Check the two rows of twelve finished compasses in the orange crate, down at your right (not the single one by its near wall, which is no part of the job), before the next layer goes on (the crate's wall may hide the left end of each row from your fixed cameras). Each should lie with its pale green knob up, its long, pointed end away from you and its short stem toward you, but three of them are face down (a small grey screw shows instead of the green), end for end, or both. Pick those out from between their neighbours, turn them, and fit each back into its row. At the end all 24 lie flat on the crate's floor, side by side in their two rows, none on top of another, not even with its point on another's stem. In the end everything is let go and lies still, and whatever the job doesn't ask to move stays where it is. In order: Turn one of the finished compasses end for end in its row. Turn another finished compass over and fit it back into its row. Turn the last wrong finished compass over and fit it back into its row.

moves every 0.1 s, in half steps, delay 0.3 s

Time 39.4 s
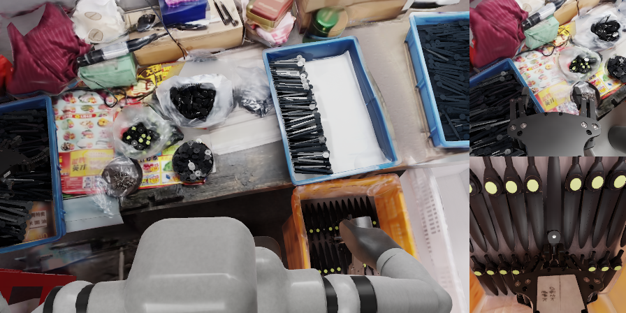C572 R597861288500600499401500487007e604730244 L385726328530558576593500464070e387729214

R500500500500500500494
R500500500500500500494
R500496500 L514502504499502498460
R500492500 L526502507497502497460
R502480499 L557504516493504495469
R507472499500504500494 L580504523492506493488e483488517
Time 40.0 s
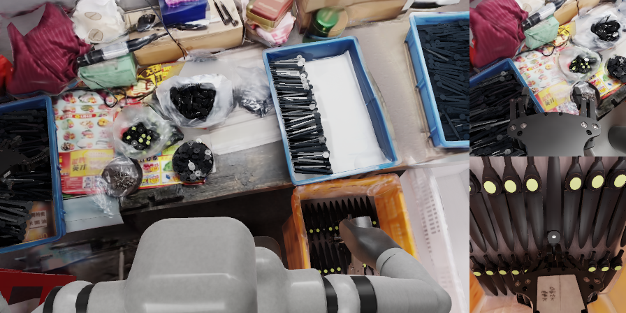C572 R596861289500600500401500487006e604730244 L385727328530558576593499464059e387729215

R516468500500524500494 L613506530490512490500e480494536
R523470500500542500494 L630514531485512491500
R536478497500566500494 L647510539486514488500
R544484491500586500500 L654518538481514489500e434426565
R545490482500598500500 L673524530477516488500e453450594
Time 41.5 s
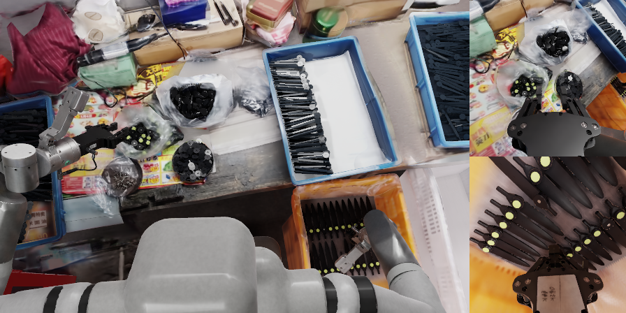C572 R606852287498600500425498566000e604729232 L434731340550563559586475455029e374718234

hold
R496500495500488500514
R494502492500476500513
R482506481499450498511
R473508476500430497500
R463508470500422500500
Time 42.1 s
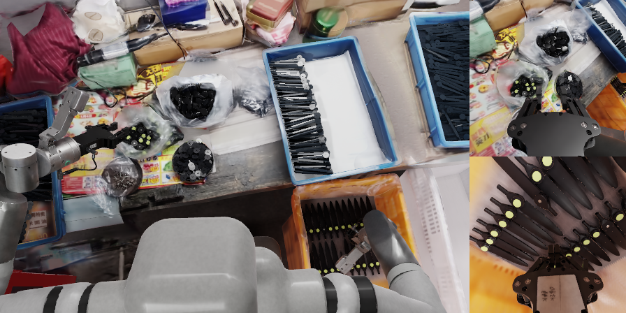C572 R605852286498600500419498559010e605728233 L434731340550563559586475455029e375718234

R463508463500420500500
R475506472499442498500
R481504479497464500500
R491500495500484500500
hold
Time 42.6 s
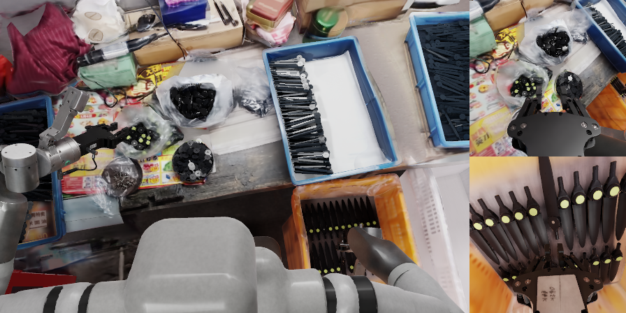C572 R598855278499600499400500501012e608724235 L434731340550563559586475455029e375718234

hold
hold
hold
hold
hold
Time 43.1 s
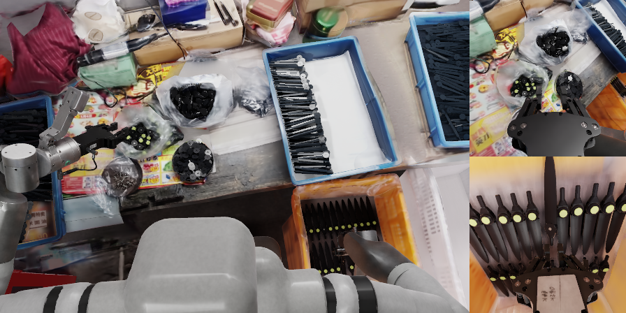C572 R597855277500600499400499493012e608723236 L434731340550563559586475455029e375718234

R500502500
R501506502
R503514500502498499500
R500518503
R497518503
R497516505
R497514505
R497514503
R497510503
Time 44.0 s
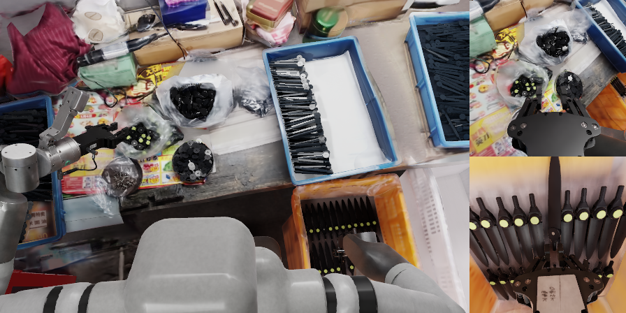C572 R598858277500600500400500493012e607725236 L434731340550563559586475455029e375718234

R497508503
R497504503500500500487
R497502503500500500487
R497502503500500500494
R497502503501500502494
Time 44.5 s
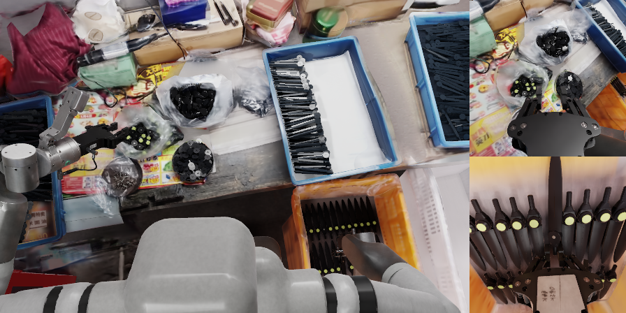C572 R598861277500600500400500493007e606727237 L434731340550563559586475455029e375718234

R497500503501500502494
hold
R498496501 L513502497499502498500
R498490501 L526504497
R503480500500502500494 L557506495497508497500e482466519
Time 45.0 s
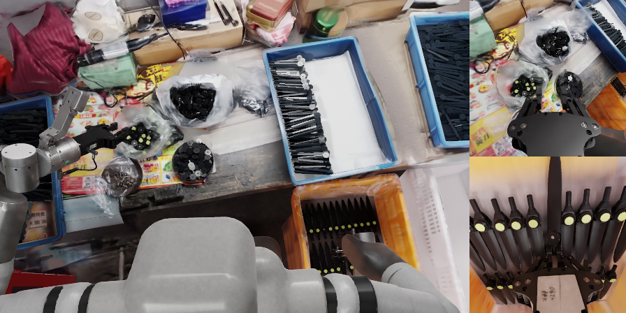C572 R598861277500600500400500493006e606727237 L434731340550563559586475455029e374718235

R507472499499506498494 L580506495495512494500e475456533
R517470499497524500494 L602516490492516496500
R523470500498542501494 L625514490492520493500
R537476496500566500494 L648510486492522491500e534534596
R544484488500586500494 L651508490492522491500e543532601
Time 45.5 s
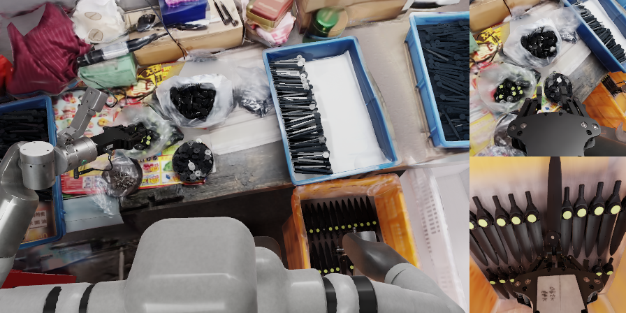C572 R597856278499600499400499501006e607725234 L449733339555564553582470451029e374716242

R545490477500598500494 L648512489491522492500
R542492469498602501494 L651512490491522492500
R534490462500600503494 L649514481491522489500e566524586
R527486463500598503494 L644516472490522488500e562514574
R507466474502580509494 L632524460491522489500
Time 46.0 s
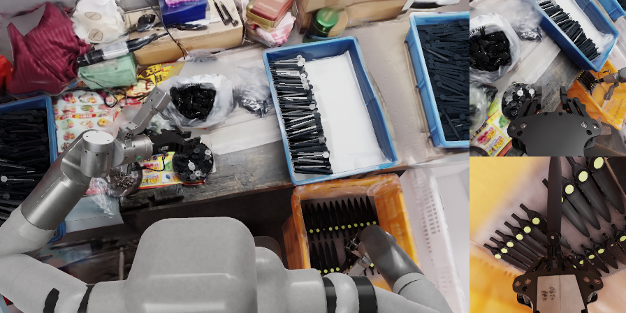C572 R607852275498600500430498571006e606723225 L486737336568563537569461439029e386725263

R492446493506562513494 L631524449493522488500
R482416519508540517494 L628528436492522486500
R470394537513522520494 L623532427490522485500e557522523
R467380552516512520494 L618534423489522486500e553516519
R467378552515508522494 L609534428491520489500
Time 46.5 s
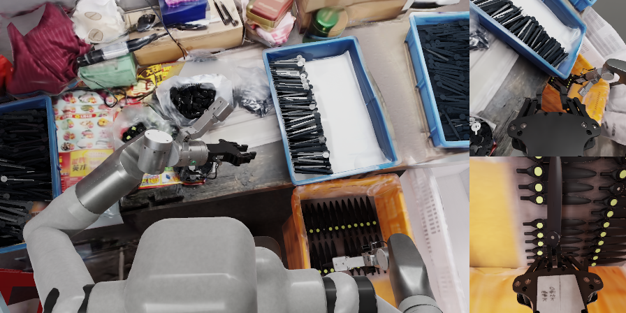C572 R607841272489599506489493599006e603720213 L520742326580557519552451430029e403732277

R465376556518508522494 L595526439494518489500
R464376557518508522494 L578524447492514491500
R461376557516508523494 L552518466495508494500
R462376558518508522494 L537512476496506495500
R461376560518510522494 L515508490
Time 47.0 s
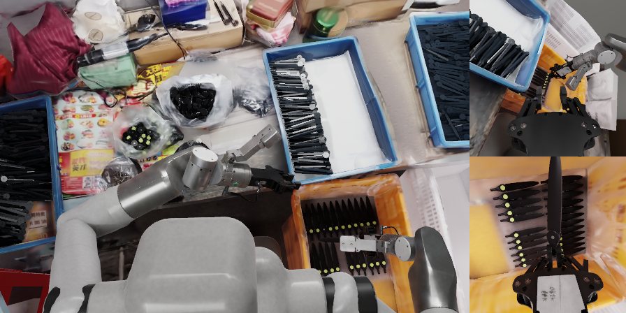C572 R596810287470593522503478597006e604710205 L545748310587549502534442426029e416737281

R461376560518510522494 L505504496
R465390556515508519494
R470402549514506517494
R479430538512504511494e508484501
R487454526508504507494e511478501
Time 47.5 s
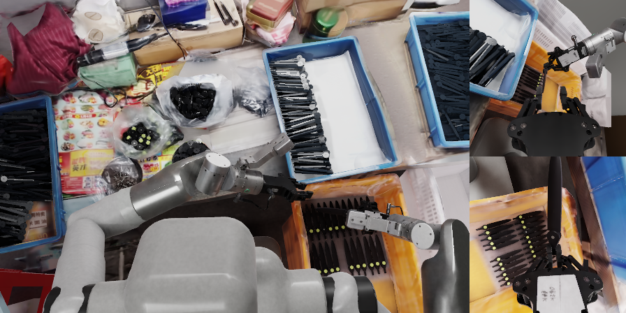C572 R586779301454581537517467593006e602708201 L550750306588547499531441426029e420738281

R495482507
R500494503
hold
hold
L507506502
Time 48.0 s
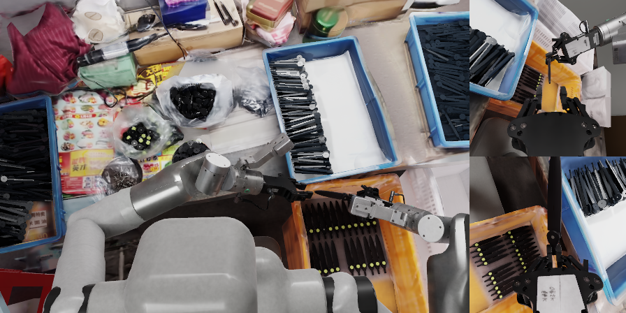C572 R582769307450576543522463590006e603706201 L550750306588547499531440426029e420738281

L514510502
L532518498
L545524495
L549526494498502501489
L546524494498502501489
L534516498500500500493
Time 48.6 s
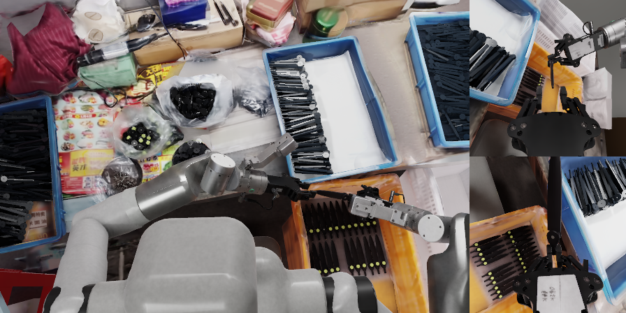C572 R582769307450576543521463590006e603706201 L555753307588547500532440426029e424739281

L523510497
L512504498500502500481
L506500498500502500481
L502500499502500499490
L500500500503500500495
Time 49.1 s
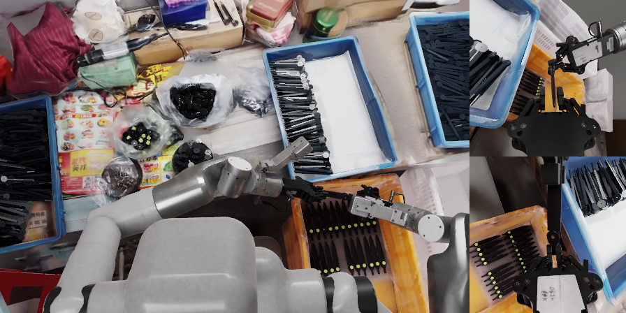C572 R582769307450576543521463590006e603706201 L562757307588547499531439427010e430739282

L500500500501500502495
L500500500501500502495
hold
hold
hold
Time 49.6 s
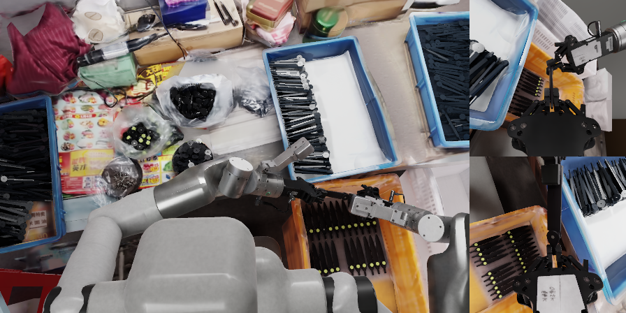C572 R582769307451576543521463590006e604706201 L563757306588547499531440427005e430739282

R499500498500500500522
R500500500500500500522
R500502500500500500518 L500500500510506500495
L500498500520512499495
R502502499e508484504 L500498500543524499495
R503502500e511482504 L500500500563534498495
R503504497 L499500498580544500495
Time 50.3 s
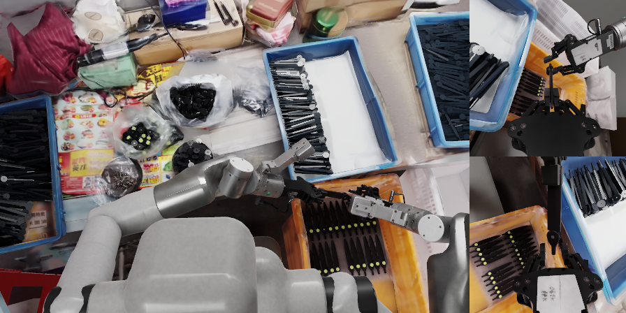C572 R582769307450576543521463590027e604705201 L563757307588547499528446421005e429736285

R501500502 L497502497591550501495
L497502497594552502495
L496504495594552502495e496440539
L497502497592552500495e498448530
L498502494591550501495
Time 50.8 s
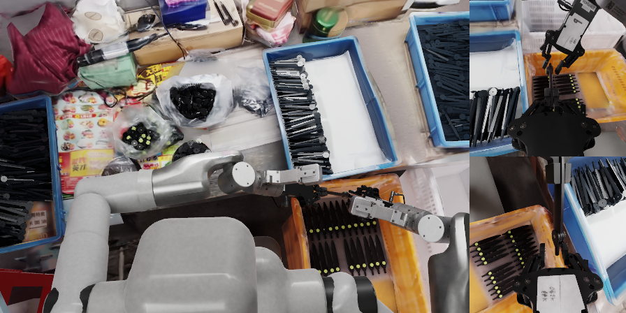C572 R583769307451576543521463590027e604704201 L563757307589546500492515401005e426722297

L497504497592550500495
L499502496592552500495
L497504497594550502495e512454518
L498502501594550502495e511460514
L500502497580544500495
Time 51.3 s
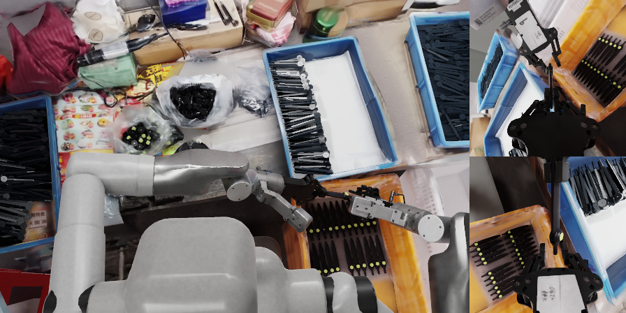C572 R583769307451576543521463590027e605703201 L563757306589546499457581460005e427707305

L502502499570538501495
L497504500550526501495
L497504500532518502495e501494502
L499502498514508502495e499508498
hold
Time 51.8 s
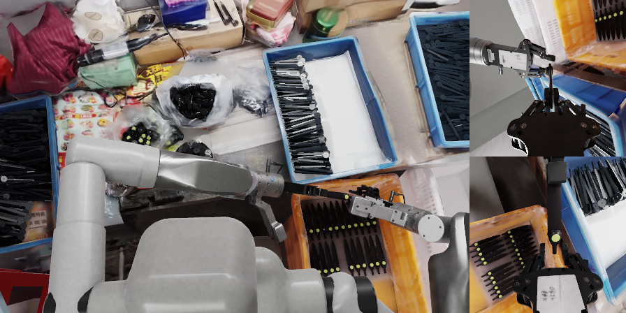C572 R583769307451576543521463590027e605703201 L563757307588547499457583536005e430698308

hold
hold
R500502500500498500487
R498502501500498500487
R497502500500500500490
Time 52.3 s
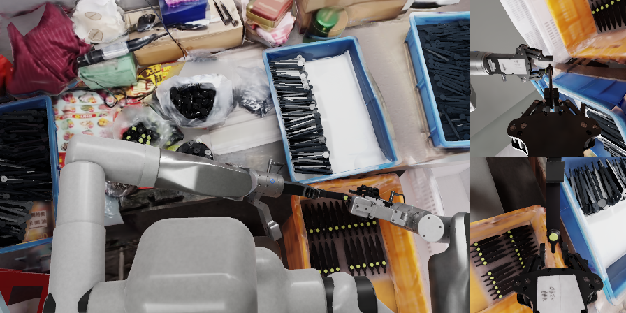C572 R583769307451576543521463590027e605703201 L563757306588547499458580543005e430697308

hold
R497502500500500500485
R498504501500500500486
R500502500500500500493
R500500500500500500494
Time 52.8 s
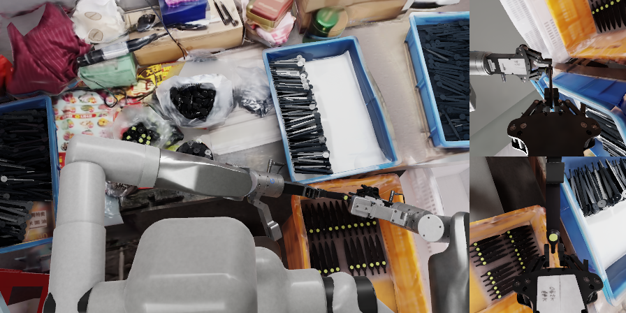C572 R582769307450576543521463590007e605703202 L563757307588547499458580543005e430697308

R500500500500500500494
hold
L500500500500500500523
L500500500500500500523
L494496499500500500519
L487492500500500500505
R504504499 L470482504
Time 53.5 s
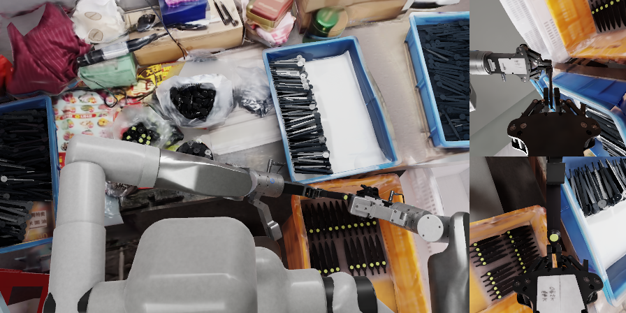C572 R582770307450575543521462590006e605703202 L563757307588547499457580542023e429697308

R510508500 L457476504e450496492
R520526489494506499494 L450474504e443496489
R528542480492510499494 L451474503
R534572460483522495494 L463480502
R536594443477530493494 L475486504
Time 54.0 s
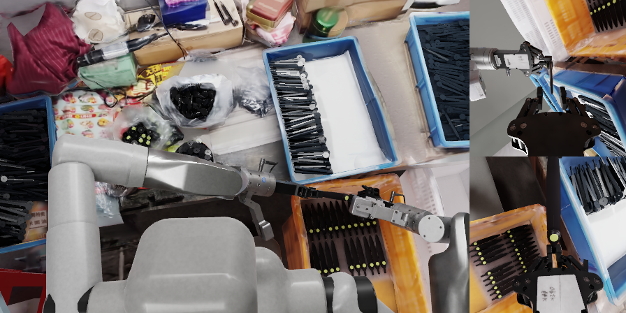C572 R584772306451576543522464590006e604704201 L555753306588547499458580542027e422695307

R531612427471538495494 L488494502
R529620421468542495494 L495498504
R522622416465542495494
R520620420467542493494
R518618424467542493494
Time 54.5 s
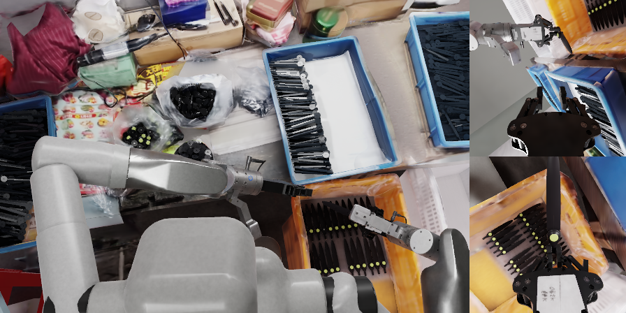C572 R594796293467587537546480586006e601705198 L550750306588547499458580542027e416694306

R515616426467542493494
R513614430468546492494e467564506
R512614432471550493494e455574505
R504612438477560493494
R502610439481566492494
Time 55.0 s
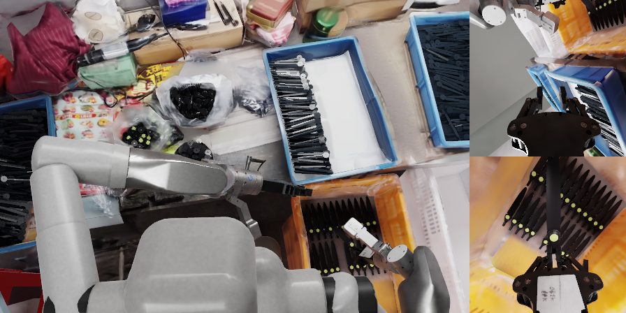C572 R600826272486597517576499565006e595714198 L550750306588547499458580542027e416693306

R494596454488558494494
R491582466491550495494
R494554487496530495494
R495532497500514500494
R501512502
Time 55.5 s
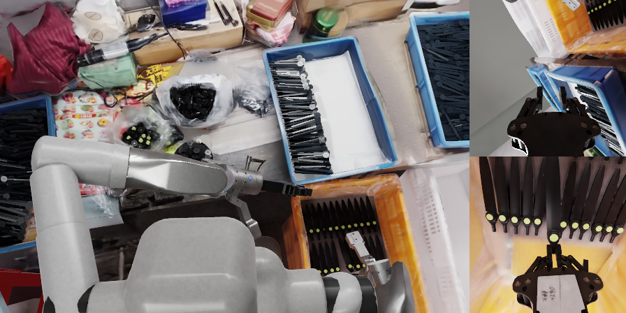C572 R601851258499600505598500519006e582731199 L549750306588547499457580542027e415693306

R503504500
hold
hold
R501504502
R501510502
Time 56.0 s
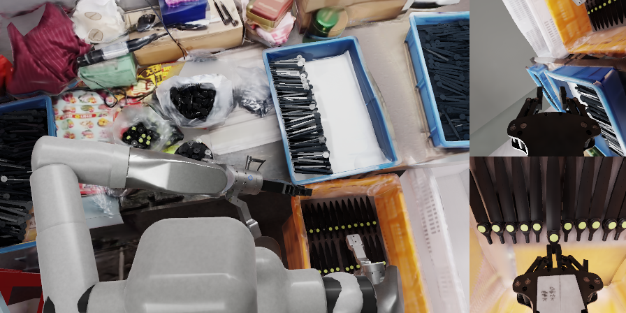C572 R600855257499600505599500513006e577735202 L549750306588547499457580542027e415693306

R500518503
R497526503
R497526503
R498524501503500500494
R500518500
R499512496
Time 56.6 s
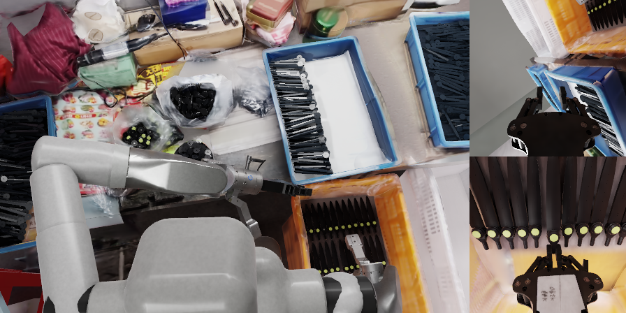C572 R600860258499600505599500513006e577737204 L549750306588547499457580542027e415693306

R500506500500500500514
R500502500500500500505
hold
hold
hold
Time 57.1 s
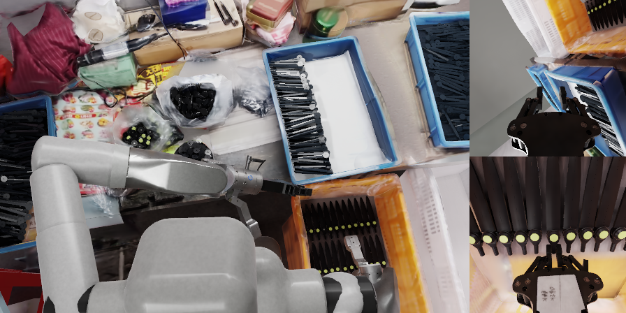C572 R600862258499600506599500513013e576739205 L549750306588547499457580542027e415693306

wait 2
R500494500
R500490500
R498478501
R500470503
R492468525500500500504
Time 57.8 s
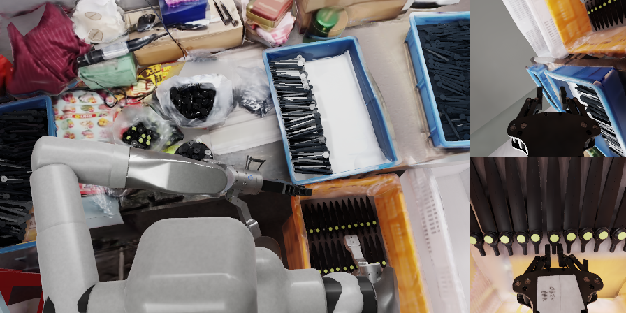C572 R600862258499600507599500513011e576738205 L549750306588547499457580542027e415693306

R486472540503500500500
R473482568506498501500
R462492584507500502500
R454496599508500501500
R455498600508500501500
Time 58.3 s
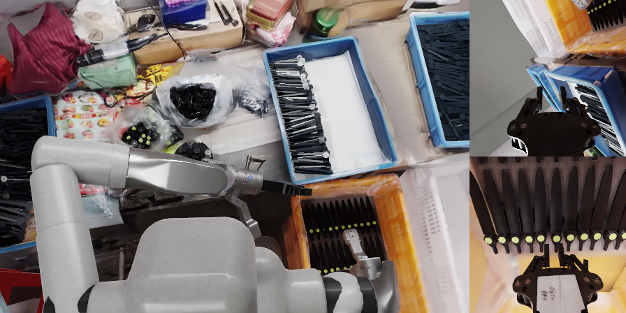C572 R597855264499600507599500513014e576738205 L549750306588547499457580542027e415693306

R457498591508500501500
R466498579507500502500
R474500554
R484500538
R493502516
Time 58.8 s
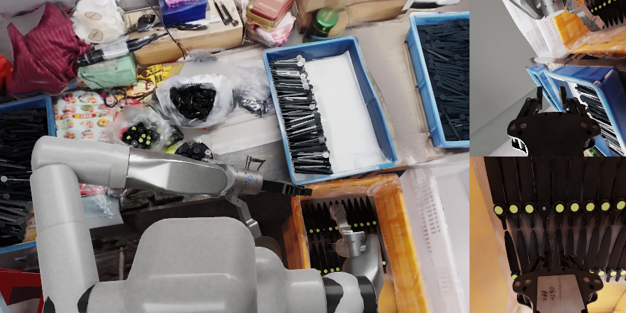C572 R587855286498599513599500513014e573745213 L549750306588547499457580542027e415693306

R497500505
hold
hold
R500504500
R500508500
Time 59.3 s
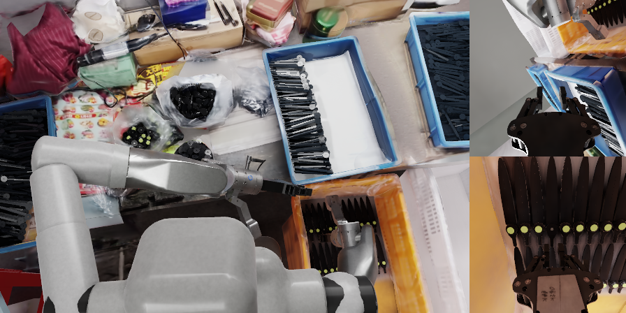C572 R585855291497599514599501513014e572747217 L549750306588547499457580542027e415693306

R499516498
R497522500
R497524500
R498520501
R501514502
R501508502
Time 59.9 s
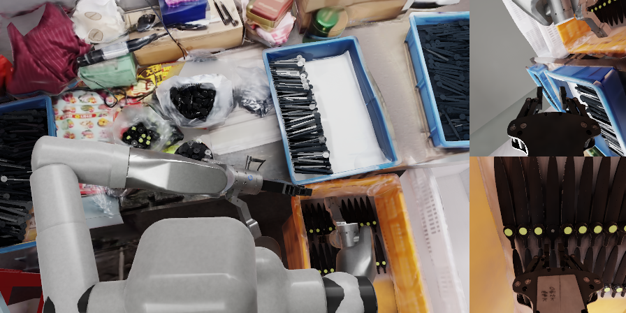C572 R584859291497599514599501513014e571748219 L549750306588547499457580542027e415693306

R500504503502500499485
R498502501502500499485
R499502498501500502493
R499500498500500500494
R500500497498500501494
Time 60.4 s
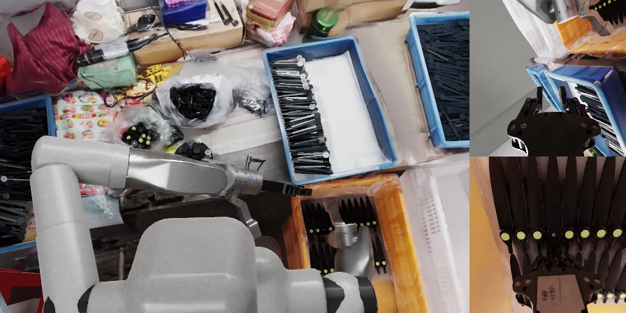C572 R585861291498599514599500513006e570748220 L549750306588547499457580542027e415693306

R502500499500500500494
hold
hold
hold
hold
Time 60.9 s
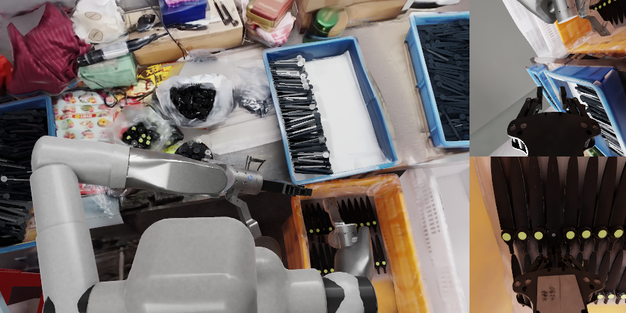C572 R584861291498599515599500513006e570748220 L549750306588547499457580542027e415693306

R500496500
R500490500
R502478499
R503466500
R509442495502494506494
R514420492506488511494
R530396483507482512494
